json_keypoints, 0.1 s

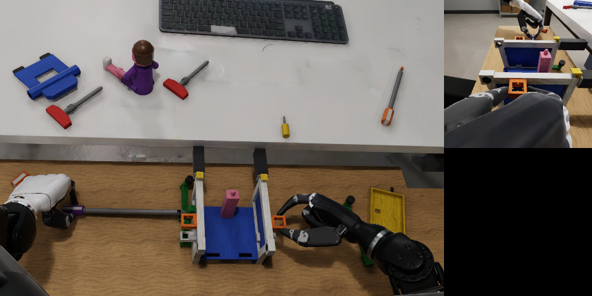R 386 -24 -26, -5 94 -34, 100 6 0, 23, tips -22 92 167, -23 137 174, -27 102 120, -46 104 116, -64 103 111. L 428 335 -102, 8 -37 -93, 100 5 7, 16, tips -5 95 163, -4 135 173, 7 99 121, 26 105 118, 44 109 116. Camera 8 192 713, 57 -13 -81, -2 -99 14
{"right": {"points": [392.2, -136.5, 14.3, 364.1, -25.0, -26.2, 407.3, -22.5, -26.2], "thumb": [-21.7, 91.7, 166.6], "index": [-22.9, 136.8, 174.3], "middle": [-27.0, 101.9, 120.4], "ring": [-45.6, 104.1, 115.9], "little": [-63.9, 102.5, 111.1]}, "left": {"points": [417.9, 379.5, 8.9, 445.9, 336.3, -101.0, 409.6, 334.5, -103.5], "thumb": [-5.3, 94.8, 163.2], "index": [-4.4, 134.5, 173.5], "middle": [6.6, 99.2, 121.5], "ring": [25.7, 105.5, 118.1], "little": [44.3, 108.6, 115.6]}}

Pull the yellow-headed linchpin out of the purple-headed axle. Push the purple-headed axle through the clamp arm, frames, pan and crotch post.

{"right": {"points": [392.2, -136.5, 14.3, 375.7, -24.3, -26.2, 395.7, -23.1, -26.2], "thumb": [-21.7, 91.6, 166.6]}, "left": {"points": [413.2, 392.6, 5.8, 432.5, 354.0, -106.7, 412.6, 352.7, -107.9], "thumb": [-5.3, 94.3, 163.3], "index": [-4.4, 134.3, 173.4], "little": [44.3, 108.6, 115.7]}}
